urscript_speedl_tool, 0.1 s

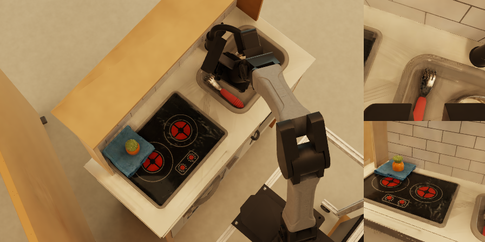R 136 1385 531, -43 87 24, 39 -6 92, 6. Camera 1481, 0 96 29, 100 0 0

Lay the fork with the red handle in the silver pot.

speedl(in_tool([-0.041, -0.005, 0.039, 0.10, 0.13, 0.36]), a=5)
rq_move(149)
